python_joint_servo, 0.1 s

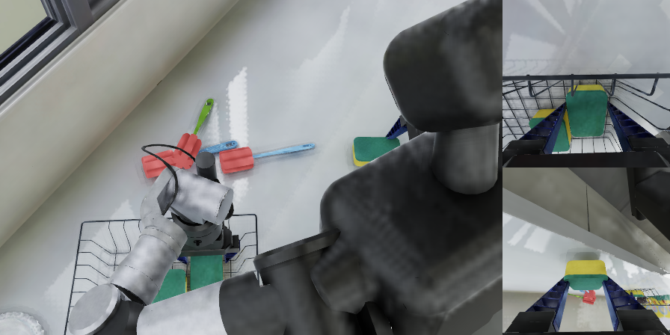R joints 6 -65 15 -111 -81 46 41, 289 -261 31, 26 43 -87, -85 52 0, 57. L joints -32 61 -45 -116 57 84 63, 274 242 25, 1 -2 -100, -47 -88 1, 80. Camera -130 373 1070, 45 -27 -85, -52 -86 0
right.servo_j([0.108, -1.136, 0.254, -1.935, -1.416, 0.801, 0.717])
right.gripper.move(0.057)
left.servo_j([-0.560, 1.058, -0.786, -2.024, 0.994, 1.470, 1.100])
left.gripper.move(0.080)

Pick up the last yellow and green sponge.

right.servo_j([0.147, -1.202, 0.192, -2.022, -1.438, 0.813, 0.779])
right.gripper.move(0.030)
left.servo_j([-0.557, 1.060, -0.787, -2.026, 0.993, 1.470, 1.101])
left.gripper.move(0.081)
